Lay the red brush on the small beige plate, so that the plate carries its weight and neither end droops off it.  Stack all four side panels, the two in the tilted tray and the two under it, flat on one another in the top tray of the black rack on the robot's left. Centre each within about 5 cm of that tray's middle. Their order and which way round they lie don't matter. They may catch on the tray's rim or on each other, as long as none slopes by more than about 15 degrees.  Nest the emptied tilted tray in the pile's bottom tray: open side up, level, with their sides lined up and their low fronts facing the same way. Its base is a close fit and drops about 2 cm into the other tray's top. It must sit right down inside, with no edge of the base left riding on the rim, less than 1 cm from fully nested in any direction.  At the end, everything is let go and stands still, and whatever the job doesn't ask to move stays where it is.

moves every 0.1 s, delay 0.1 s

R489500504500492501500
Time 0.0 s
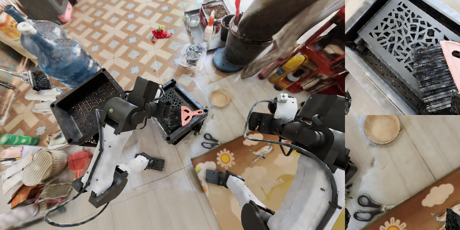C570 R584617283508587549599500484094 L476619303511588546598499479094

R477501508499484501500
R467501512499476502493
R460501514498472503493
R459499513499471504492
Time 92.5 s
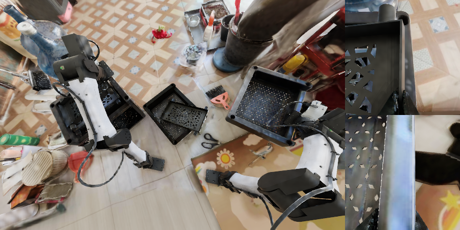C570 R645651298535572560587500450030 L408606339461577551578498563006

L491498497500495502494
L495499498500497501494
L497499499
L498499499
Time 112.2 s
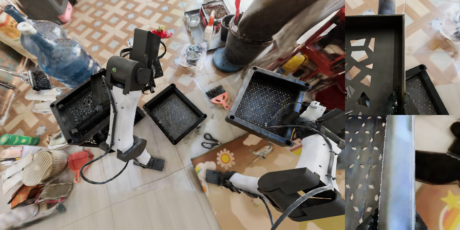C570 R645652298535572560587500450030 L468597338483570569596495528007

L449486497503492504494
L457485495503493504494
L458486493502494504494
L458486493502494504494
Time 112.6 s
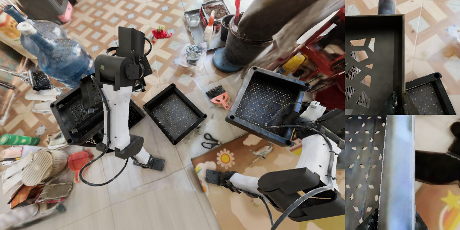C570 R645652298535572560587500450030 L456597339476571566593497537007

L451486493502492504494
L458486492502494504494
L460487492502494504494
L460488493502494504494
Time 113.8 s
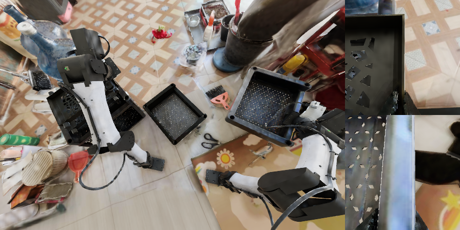C570 R645652298535572560587500450030 L419598337457572555579500562007

L463498507502495504494
L466498507502496504494
L477502507500498504494
L485502506500500503494
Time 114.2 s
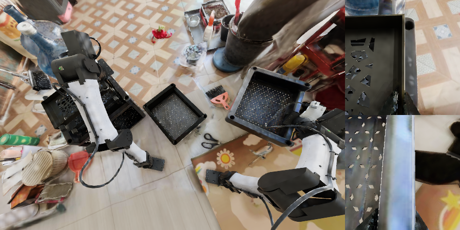C570 R645652298535572560587500450030 L410601337454573550574501567007

L489502504499501503494
L489504503499501503494
L489505503498501503494
L490505503498501503494
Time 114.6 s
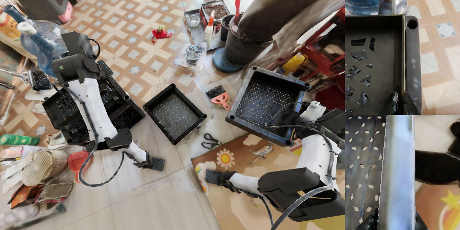C570 R645652298535572560587500450030 L408603337454575548574502567007

L490501502499501503494
L489503502498501503494
L490503502498501503494
L491502502499501503494
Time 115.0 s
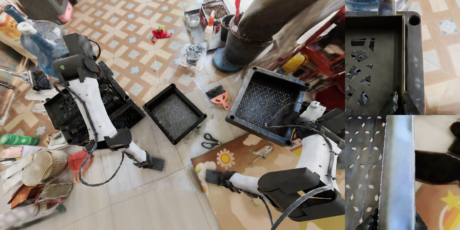C570 R645652298535572560587500450030 L407605337455576547574502567007

L492501502499501503494
L492499501500501503494
L492496501501501504494
L492496501501501504494
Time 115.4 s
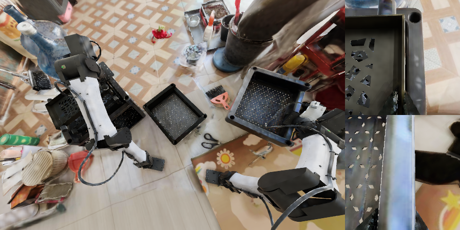C570 R645652298535572560587500450030 L407606337456577546574503567007

L492494501501501504494
L492491501502501504494
L492491501502501504494
L492491501502501504494
L492491501502501504494
L492491501502501504494
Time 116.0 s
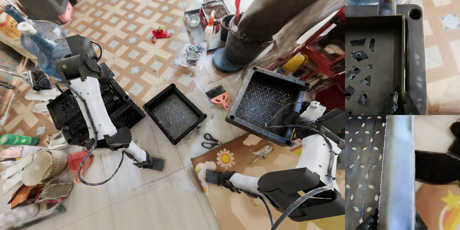C570 R645652298535572560587500450030 L407608337456578545574504567007

L493491502503500504494
L495492502503500504494
L497493502503500503494
L497494501502500502494
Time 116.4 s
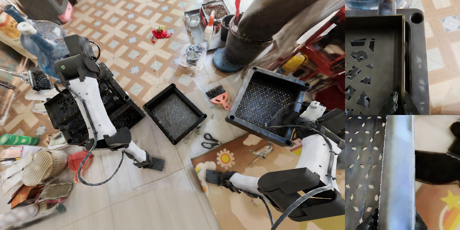C570 R645652298535572560587500450030 L406607338455577546575504566007

L497495499
L498496499
L498496499
L498496499
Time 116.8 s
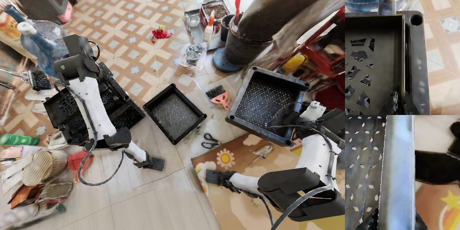C570 R645652298535572560587500450030 L406606338455577546575505566007

L498496499
L498496499
L499496499
L499496499
L499496499
L499496499
L499496499
R488500509500496500490 L499500498
R475499518499492500490 L499504498500499502494
R465498524499489500490 L499507497
R468498521499489500490 L499499495502499503494
R467497519499489500490 L499494493504499503494
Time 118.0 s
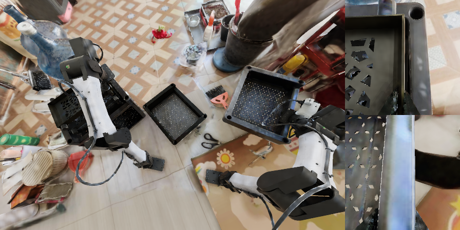C570 R639652303531572562590500455030 L405612339456579543575506565007

R466497517498489501490 L499491492504499504494
R460496521498487501490 L499493491504499504494
R464495517498489501490 L499493492503499504494
R465493517498489500490 L499496493503499504494
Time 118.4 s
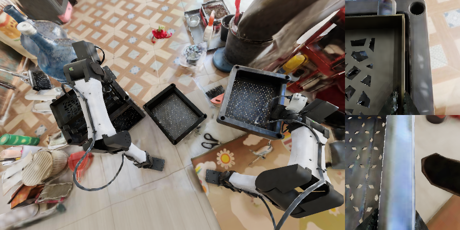C570 R630653310524573564594500465030 L406614338456579543576507565007

R466491519499488500490 L498496493503499504494
R461489523499487499490 L499499492502498504494
R468491519499489499490 L499494493503498504494
R467494518498489500490 L499494493503498504494
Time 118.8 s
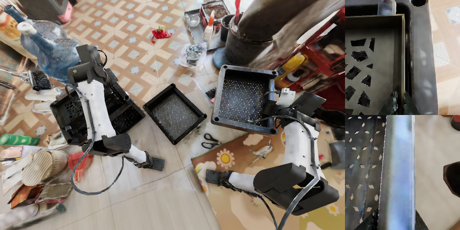C570 R618651317516573566597500477030 L405618338455579542576508565007

R467497518497488501490 L499496492503499504494
R461498522497486501490 L500498491503499504494
R467501517497489501490 L500496491502499504494
R465502515496488501490 L500495492501499503494
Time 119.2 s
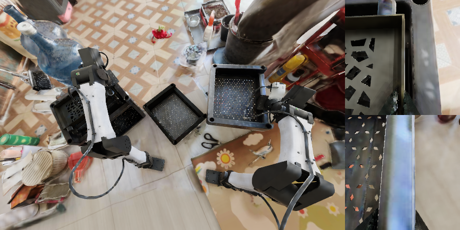C570 R610649323510573567599499486030 L405619338454578544575508565007

R463502515496488501490 L500495493
R458500519497486501490 L500495493
R465501514497488501490 L500495493
R464502512497488501490 L500495493
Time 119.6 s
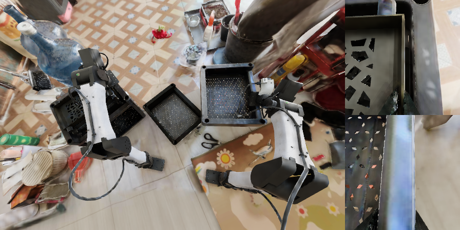C570 R600649329502574567600500497030 L405619338454577544575508565007

R463502511496488501490 L500495493
R456502514496486501490 L501495494
R463502510496488501490 L501495495
R462503508496488501490 L500496497
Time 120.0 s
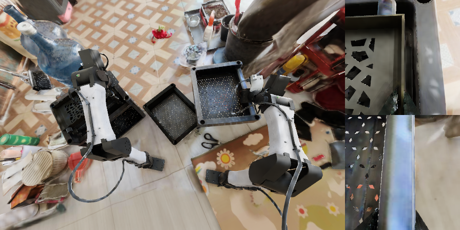C570 R589649334495575566600500508030 L405619337453577544575509566007

R461504506496488501490 L500498497
R454504508496486500490 L501499498
R461504505496488500490 L501499498
R461504503496488500490 L501497499501500500516
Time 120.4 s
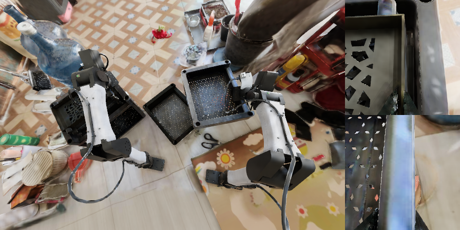C570 R576649338487576564598500521030 L405619336453577543575509566007

R460504502496488500490 L500497499501500500516
R454504504496486500490 L501496499501500500513
R461504502496488501490 L502497500
R461506499496488501490 L502497500
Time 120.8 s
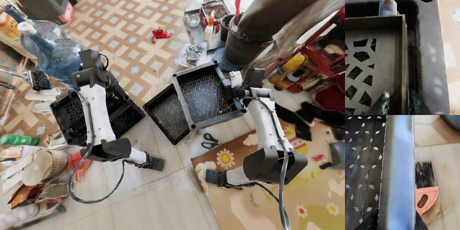C570 R566649340481576562595499530030 L405619336452577543575510566021

R460506497496488500490 L502497500
R454506498496487500490 L503498500
R460505498496488500490 L503497501
R460506497496488500490 L503487500
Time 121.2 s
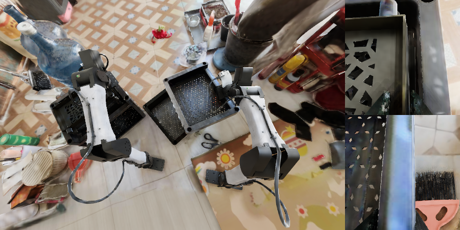C570 R555650342475577559592500540030 L404619336452576543575510566021

R461506496496488500490 L503476500
R455507497495487500490 L503467500
R461506496495489500490 L503484499497500498500
R460507495495488500490 L505501492492500496500
